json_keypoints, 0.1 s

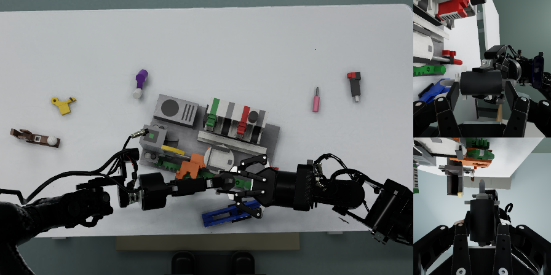R 315 -12 158, 15 96 -25, -99 14 -5, 37. L 312 8 165, 14 -96 -25, -9 -26 96, 70. Camera 186 27 1243, 21 0 -98, -1 -100 0
{"right": {"points": [296.6, -127.2, 187.2, 342.9, -16.4, 159.1, 286.5, -8.3, 156.2]}, "left": {"points": [295.4, 122.7, 194.8, 308.5, -4.1, 207.9, 316.4, 19.6, 121.6]}}

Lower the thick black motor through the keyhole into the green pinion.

{"right": {"points": [296.7, -127.3, 187.0, 324.6, -13.8, 158.2, 304.8, -10.9, 157.1]}, "left": {"points": [294.5, 131.3, 196.8, 307.7, 4.4, 209.9, 315.7, 28.7, 123.0]}}
